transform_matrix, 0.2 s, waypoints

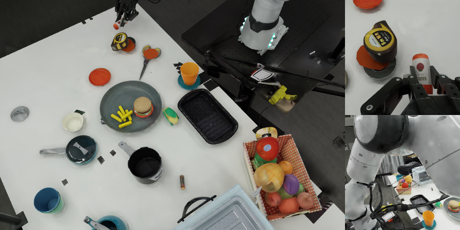R 368 -518 64, 65 -1 -76, 3 -100 3, 29. Camera 957 402 1023, -36 -35 -86, -70 71 0
matrix: 0.757 0.026 0.652 0.368 0.041 -0.999 -0.007 -0.518 0.652 0.032 -0.758 0.064; gripper: 0.029

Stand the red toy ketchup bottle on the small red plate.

matrix: 0.769 0.026 0.638 0.363 0.020 -1.000 0.017 -0.503 0.638 0.000 -0.770 0.076; gripper: 0.000
